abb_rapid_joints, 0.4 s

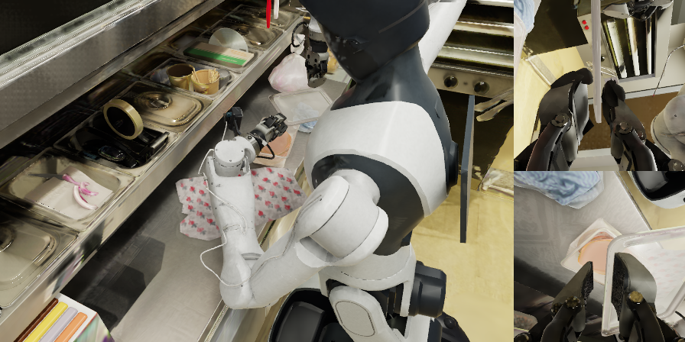R joints -63 45 69 -118 -150 45 -67, 257 -394 190, -1 14 -99, -81 58 10, 16. L joints 52 -79 -42 -100 -21 8 -51, 283 -187 176, -20 -98 -1, -23 3 97, 9. Camera -47 676 843, 31 -65 -69, -90 -43 0
T_ROB_R: MoveAbsJ [-62.7,44.9,69.4,-118.3,-149.9,45.0,-66.9], vmax, fine, tool0;
T_ROB_R: g_MoveTo 16.5;
T_ROB_L: MoveAbsJ [52.0,-79.5,-41.5,-99.7,-21.3,7.8,-50.7], vmax, fine, tool0;
T_ROB_L: g_MoveTo 8.6;

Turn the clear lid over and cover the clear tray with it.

T_ROB_R: MoveAbsJ [-63.1,45.9,70.0,-117.1,-147.7,45.9,-68.2], vmax, fine, tool0;
T_ROB_R: g_MoveTo 17.6;
T_ROB_L: g_MoveTo 0.0;
